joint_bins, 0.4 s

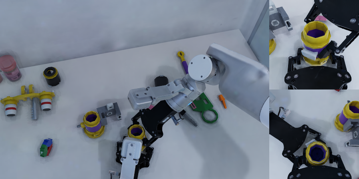R joints 82 25 -110 -47 55 -11 68, 498 -76 50, -16 68 -71, 98 21 -2, 46. L joints -28 18 71 -91 -45 12 43, 486 -68 14, 86 -35 -38, -38 -93 0, 60. Camera 205 -3 744, 53 -12 -84, -21 -98 0

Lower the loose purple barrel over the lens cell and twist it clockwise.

131 146 128 95 131 149 102 3 128 128 128 128 128 128 128 66
